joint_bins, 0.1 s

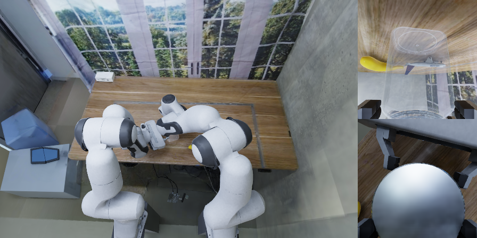R joints 19 23 11 -120 -10 142 -49, 504 39 132, 1 -3 -100, 75 66 -1, 77. L joints -2 25 1 -142 -115 110 33, 474 90 99, 44 -86 -25, 89 46 0, 78. Camera -116 -43 1235, 52 3 -86, 4 -100 -2

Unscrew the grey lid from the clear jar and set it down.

126 129 131 129 126 127 114 202 128 128 128 128 128 128 128 238
